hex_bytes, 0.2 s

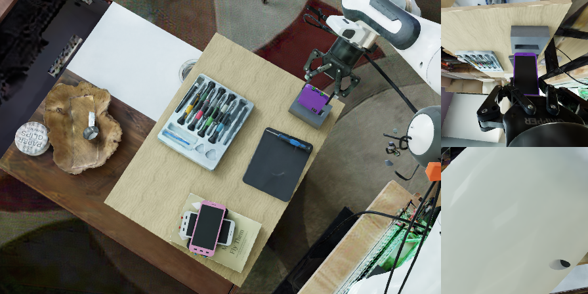R 251 1263 447, -47 64 -61, 80 2 -59, 67. Camera 1643, 0 97 24, 100 0 0

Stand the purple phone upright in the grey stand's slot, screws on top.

81D80E8117DC7D07E9B36
